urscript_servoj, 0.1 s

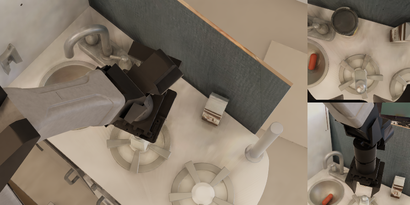R joints -10 97 49 -27 -6 -24, 278 -52 117, 27 5 -96, 24 -97 2, 56. Camera 96 -246 1054, 25 20 -95, 63 -78 0
servoj([-0.1817, 1.6886, 0.8513, -0.4759, -0.0994, -0.4165])
rq_move(62)

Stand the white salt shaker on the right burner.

servoj([-0.1869, 1.6905, 0.8448, -0.4816, -0.1099, -0.4214])
rq_move(63)
